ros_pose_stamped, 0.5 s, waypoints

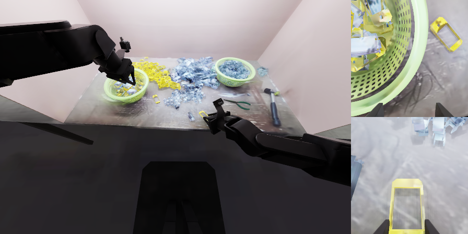R 456 -130 19, 66 38 -65, 49 -87 0, 26. L 553 224 152, 19 -12 -98, -29 -95 6, 41. Base. Camera 219 24 441, 49 0 -87, 1 -100 0
right_pose: {position: {x: 0.4558, y: -0.1302, z: 0.0189}, orientation: {x: -0.879, y: -0.231, z: -0.404, w: 0.107}}
right_gripper: {position: 0.0264}
left_pose: {position: {x: 0.5531, y: 0.2245, z: 0.1517}, orientation: {x: 0.983, y: -0.145, z: 0.101, w: 0.047}}
left_gripper: {position: 0.0414}
base: {forward: 0.0000, left: 0.0000, turn_left: 0.000}

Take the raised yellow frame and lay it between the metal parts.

right_pose: {position: {x: 0.4558, y: -0.1322, z: 0.0169}, orientation: {x: -0.880, y: -0.233, z: -0.401, w: 0.104}}
right_gripper: {position: 0.0132}
left_pose: {position: {x: 0.5430, y: 0.2364, z: 0.1517}, orientation: {x: 0.977, y: -0.174, z: 0.115, w: 0.035}}
left_gripper: {position: 0.0423}
